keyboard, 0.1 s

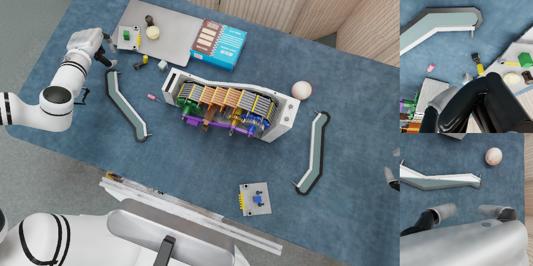R 450 533 66, -23 81 54, 30 -47 83, 30, tips 3 97 123, -7 125 146, -14 81 85, -30 80 74, -46 82 66. L -259 625 402, 51 85 12, -16 -5 99, 26, tips 8 97 121, 27 120 144, 22 86 74, 40 82 70, 57 84 62. Camera 751, 1 97 25, 100 -1 0

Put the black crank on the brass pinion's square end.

R> z3 L> d1 f11 w3 q3 l2 z7
